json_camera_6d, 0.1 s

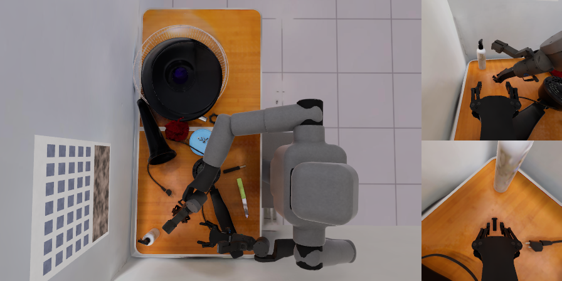R -156 358 1373, -40 46 79, -72 -70 3, 30. L -41 393 1249, -94 -11 32, 13 -99 4, 71. Camera 1407, 0 -5 -100
{"right": {"position": [-0.156, 0.358, 1.373], "rotation": [-0.567, 0.555, -0.608, -0.718, -0.695, 0.034], "gripper": 0.030}, "left": {"position": [-0.041, 0.393, 1.249], "rotation": [-0.314, -0.082, -0.946, 0.126, -0.991, 0.044], "gripper": 0.071}}

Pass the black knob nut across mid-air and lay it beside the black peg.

{"right": {"position": [-0.153, 0.354, 1.350], "rotation": [-0.567, 0.556, -0.607, -0.718, -0.695, 0.034], "gripper": 0.033}, "left": {"position": [-0.041, 0.393, 1.249], "rotation": [-0.314, -0.083, -0.946, 0.127, -0.991, 0.045], "gripper": 0.070}}
